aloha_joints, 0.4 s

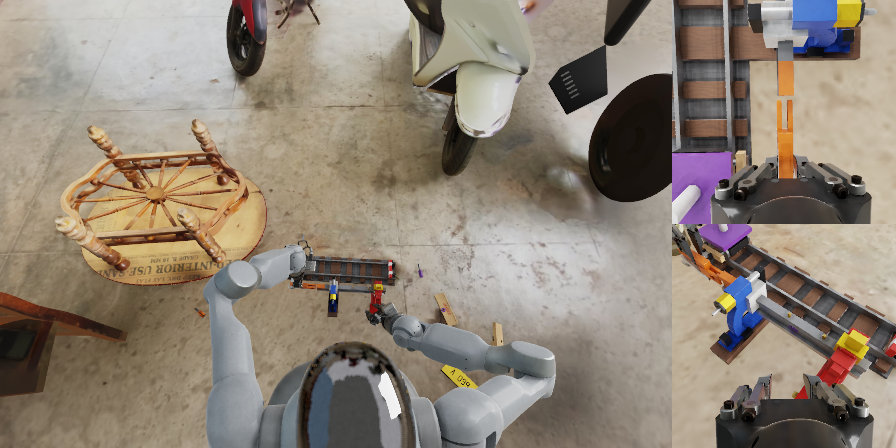R joints -24 39 -57 103 68 -23 27, 398 -105 152, 46 33 -82, 58 -82 0, 35. L joints -15 -72 107 -54 -45 19 37, 515 186 94, 0 0 -100, -100 5 0, 16. Camera 46 17 1541, 47 1 -88, 0 -100 -1
[-0.269, -1.255, 1.870, -0.935, -0.793, 0.335, 0.650, 0.16, -0.416, 0.676, -0.997, 1.803, 1.194, -0.395, 0.474, 0.36]

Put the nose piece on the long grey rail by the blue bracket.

[-0.271, -1.260, 1.866, -0.950, -0.792, 0.346, 0.640, 0.00, -0.416, 0.676, -0.997, 1.803, 1.194, -0.395, 0.474, 0.37]
